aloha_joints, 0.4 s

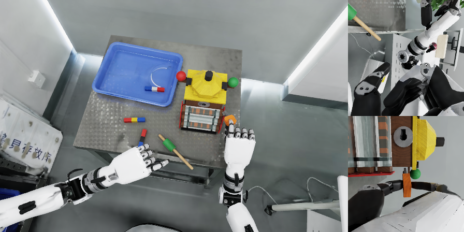R joints -21 -23 37 -91 61 30 -49, 519 -156 148, 95 30 -6, 6 0 100, 10, tips -5 122 207, -5 149 201, -15 117 145, -33 120 143, -51 125 142. L joints -28 50 -51 -126 -57 5 21, 349 16 162, 11 -84 -53, 5 -53 84, 43, tips 86 93 178, 88 165 183, 74 120 126, 90 120 117, 107 125 111. Camera 220 -48 799, 40 9 -91, 21 -98 0
[-0.483, 0.878, -0.885, -2.204, -1.001, 0.088, 0.370, 0.42, 0.086, 0.093, 0.178, 0.088, 0.165, 0.183, 0.074, 0.120, 0.126, 0.090, 0.120, 0.117, 0.107, 0.125, 0.111, -0.368, -0.404, 0.645, -1.580, 1.068, 0.519, -0.862, 0.10, -0.005, 0.122, 0.207, -0.005, 0.149, 0.201, -0.015, 0.117, 0.145, -0.033, 0.120, 0.143, -0.051, 0.125, 0.142]

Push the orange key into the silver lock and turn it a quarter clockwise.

[-0.483, 0.878, -0.885, -2.204, -1.001, 0.088, 0.370, 0.45, 0.086, 0.094, 0.178, 0.088, 0.165, 0.183, 0.074, 0.120, 0.126, 0.090, 0.120, 0.117, 0.107, 0.125, 0.111, -0.449, -0.385, 0.634, -1.464, 1.037, 0.460, -0.884, 0.00, -0.005, 0.122, 0.207, -0.005, 0.149, 0.201, -0.015, 0.117, 0.145, -0.033, 0.120, 0.143, -0.051, 0.125, 0.142]
